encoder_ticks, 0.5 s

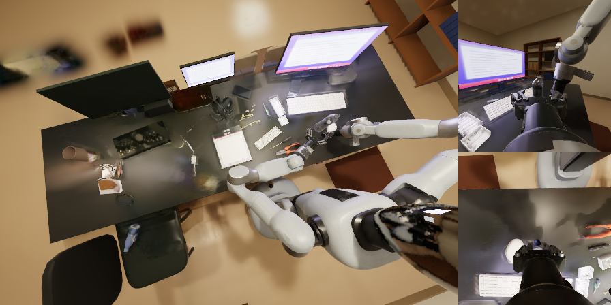R joints -122 -36 40 114 -43 13 -25, 380 -349 33, 21 3 -98, 4 100 4, 29. L joints 15 -64 71 -105 -54 -9 -28, 400 -249 182, 49 -87 -10, -87 -49 2, 88. Camera 251 395 1112, 19 -6 -98, -30 -96 0
660,1635,2504,3348,1563,2191,1768,29,2214,1324,2850,851,1429,1946,1725,88

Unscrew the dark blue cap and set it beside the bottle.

622,1629,2518,3331,1556,2173,1775,0,2214,1324,2850,851,1429,1946,1725,90
